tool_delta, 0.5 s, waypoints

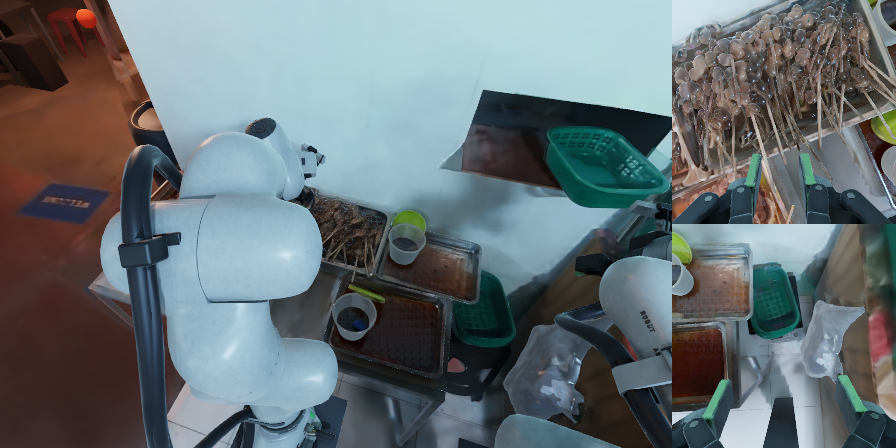R 533 570 363, 13 89 44, 95 1 -31, 91. L -108 713 724, 15 94 32, 77 9 -63, 38. Camera 1055, 0 75 66, 100 0 0

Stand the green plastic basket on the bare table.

L636689446489510525500
